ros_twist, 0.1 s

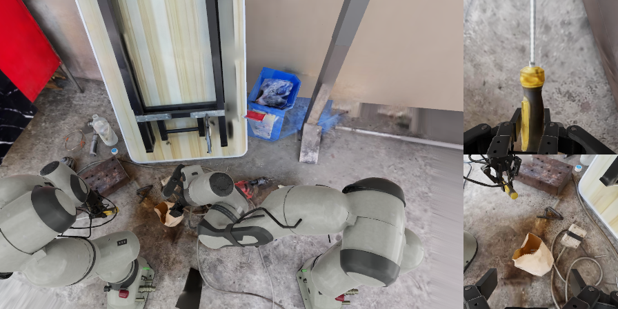R 226 176 272, 22 53 -82, 93 -38 0, 88. L 236 538 81, -10 -14 -99, 95 26 -14, 30. Camera -159 -46 1240, 51 2 -86, 1 -100 -1

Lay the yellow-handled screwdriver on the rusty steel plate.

right_twist: {linear: {x: 0.000, y: 0.000, z: 0.000}, angular: {x: 0.00, y: 0.00, z: 0.00}}
right_gripper: {position: 0.088}
left_twist: {linear: {x: 0.043, y: 0.066, z: 0.152}, angular: {x: 0.01, y: 0.01, z: 0.72}}
left_gripper: {position: 0.000}
